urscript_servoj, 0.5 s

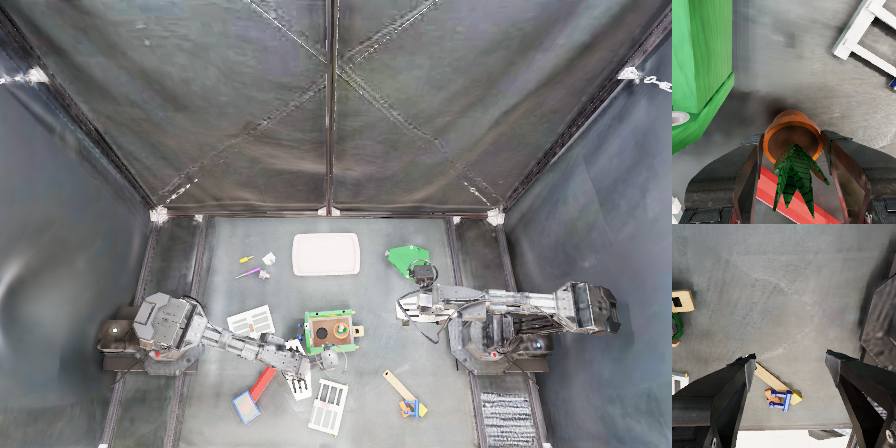R joints -7 -24 36 0 77 82, 26 -244 168, 0 0 -100, 1 -100 0, 54. L joints -13 19 17 0 54 -31, -98 91 28, 0 0 -100, -96 -28 0, 45. Camera -208 8 1243, 44 -2 -90, 0 -100 3
servoj([-0.1193, -0.4207, 0.6248, 0.0001, 1.3459, 1.4269]) # right
rq_move(32) # right
servoj([-0.2339, 0.3286, 0.2892, 0.0065, 0.9506, -0.5445]) # left
rq_move(71) # left

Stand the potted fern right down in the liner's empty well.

rq_move(30) # right
servoj([-0.2320, 0.2970, 0.2673, 0.0057, 1.0076, -0.5423]) # left
rq_move(255) # left
